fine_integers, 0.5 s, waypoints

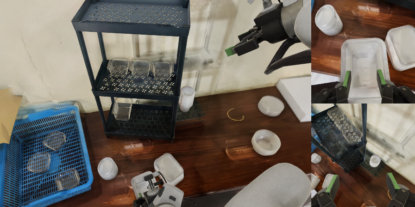R 420 -349 521, 52 48 -71, 67 -74 0, 90. L 156 -26 100, 62 14 -77, 23 -97 0, 53. Camera -117 -2 925, 64 -12 -76, -18 -98 0
42044,-34856,52100,-24922,-9652,-10295,9035,15552,-2581,9996,-28706,-3337,-10298,5324

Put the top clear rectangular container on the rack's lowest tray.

42029,-34849,52084,-24913,-9691,-10263,9080,15284,-2939,10196,-28746,-3547,-10063,9080
